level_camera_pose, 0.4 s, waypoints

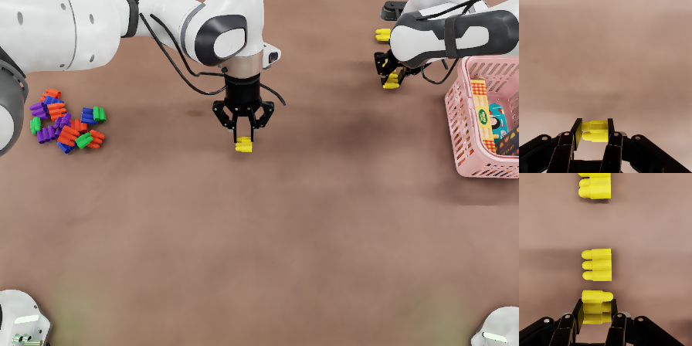R 346 865 618, -1 100 -1, 100 1 0, 36. L -36 842 441, 0 92 -40, 100 -1 -2, 36. Camera 892, 0 93 38, 100 0 0
R586716405499600499600501500036 L491711360500592460600499498036

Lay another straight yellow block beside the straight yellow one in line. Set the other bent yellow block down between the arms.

R587719405500600500600500500000 L491717363500592461600500500000
